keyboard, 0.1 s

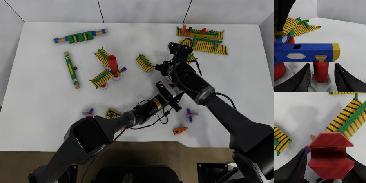R 145 644 293, 9 87 48, 98 1 -20, 44. L 187 714 233, 80 22 57, 58 -1 -81, 35. Camera 750, 0 96 29, 100 0 0

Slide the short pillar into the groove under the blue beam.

R> r11 s6 L> a6 s4
